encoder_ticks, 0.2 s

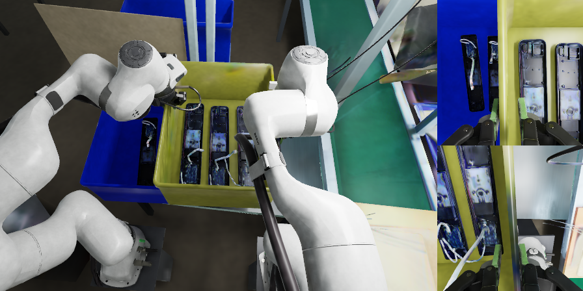R joints -4 -47 16 -135 12 90 7, 292 -198 439, 2 -1 -100, 4 -100 1, 22. L joints -35 -39 7 -138 15 116 -37, 394 149 430, 33 -1 -94, 8 -100 4, 23. Camera -134 -47 1148, 48 2 -88, 9 -100 2
2001,1513,2234,516,2181,3068,2133,22,1649,1605,2125,474,2216,3372,1627,23

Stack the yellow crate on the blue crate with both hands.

2002,1564,2299,582,2206,3050,2207,0,1668,1571,2169,462,2248,3380,1720,0
